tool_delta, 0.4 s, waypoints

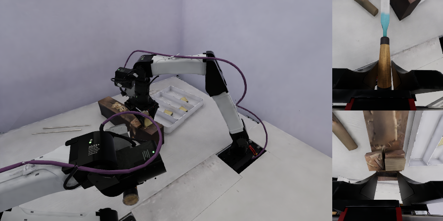R -85 503 607, -12 98 13, 67 -1 75, 53. L -106 462 308, -9 69 72, 96 -13 24, 33. Camera 633, 0 60 80, 100 0 0

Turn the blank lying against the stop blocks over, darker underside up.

R495499493501501500483 L500500500501500500489
